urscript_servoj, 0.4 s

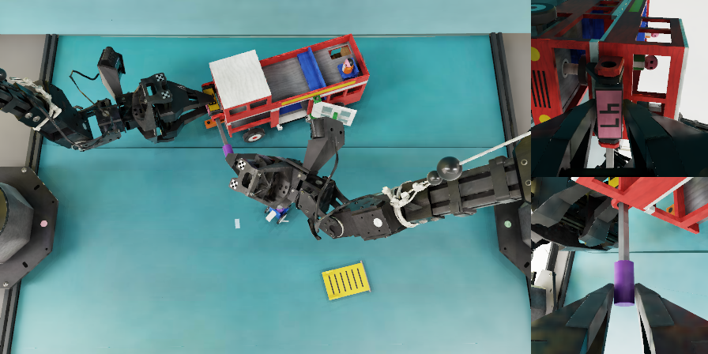R joints 3 25 25 61 -42 24, 97 62 100, 56 74 -36, 22 -55 -80, 13. L joints 40 18 61 21 -70 -94, 198 115 98, 35 -92 -17, 6 -16 98, 17. Camera -149 8 809, 29 1 -96, 0 -100 -1
servoj([0.0601, 0.4444, 0.4442, 1.0694, -0.7396, 0.4126]) # right
rq_move(200) # right
servoj([0.6961, 0.3165, 1.0723, 0.3589, -1.2260, -1.6323]) # left
rq_move(184) # left

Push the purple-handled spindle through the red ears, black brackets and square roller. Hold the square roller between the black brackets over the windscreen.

servoj([0.0196, 0.4519, 0.4287, 1.0350, -0.7266, 0.4230]) # right
rq_move(255) # right
servoj([0.6964, 0.3137, 1.0719, 0.3680, -1.2246, -1.6351]) # left
rq_move(255) # left
